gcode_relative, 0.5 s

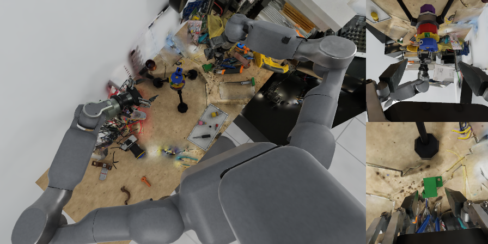R 525 -221 80, 1 25 -97, 100 1 1, 50. L 459 121 265, 22 -80 -56, 97 24 5, 87. Camera 172 95 1094, 11 -5 -99, -39 -92 0

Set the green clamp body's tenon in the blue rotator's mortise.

T1 G91 G1 X0.9 Y8.4 Z-26.2 A0.7 B0.1 C0.6 S49.1
T2 G91 G1 X0.0 Y0.0 Z0.0 A0.0 B0.0 C0.0 S88.2
